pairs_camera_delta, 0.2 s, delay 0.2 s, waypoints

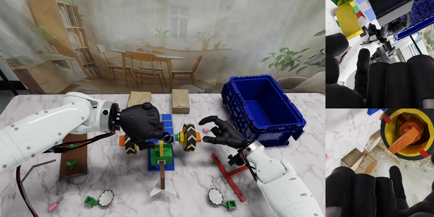R 149 89 719, -100 3 -4, 5 64 -77, 55, tips -32 -120 203, -19 -189 200, -30 -137 94, -13 -136 82, 2 -128 80. L -9 97 575, 37 73 57, 92 -39 -11, 26, tips -32 149 185, -22 173 181, -29 139 86, -18 136 76, 1 130 70. Camera 715, 0 -68 -73

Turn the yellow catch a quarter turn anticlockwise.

R: position x=+0 y=-1 z=+0 rotation rx=+0.1 ry=-0.2 rz=+0.3 grip=+3 thumb thumb_x=+2 thumb_y=-2 thumb_z=+0 index index_x=+0 index_y=+1 index_z=+0 | L: position x=+6 y=+14 z=+16 rotation rx=-0.3 ry=+0.0 rz=+0.1 grip=-1 thumb thumb_x=+1 thumb_y=+0 thumb_z=+0 index index_x=+1 index_y=-1 index_z=+0
